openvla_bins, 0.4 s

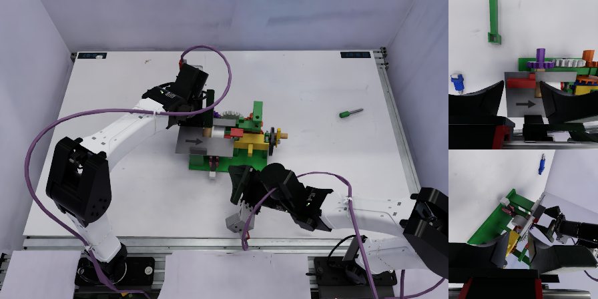R 28 66 907, -75 -10 65, -53 -50 -69, 39. L -89 -86 981, 8 -13 99, 100 7 -7, 78. Camera 955, -2 -48 -88

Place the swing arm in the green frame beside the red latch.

128 128 128 128 128 128 121 132 126 121 129 130 127 240
